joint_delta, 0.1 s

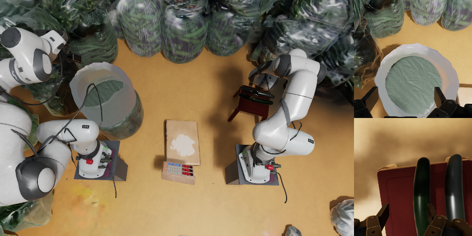R joints -15 56 1 -108 13 161 -95, 555 -611 345, -1 10 -100, 92 -38 -4, 65. L joints 5 -63 7 -161 1 126 7, 354 532 907, 50 -1 -87, 1 -100 2, 88. Camera -299 -1 1665, 43 0 -90, 3 -100 2

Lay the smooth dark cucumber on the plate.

R490497477509420502501499
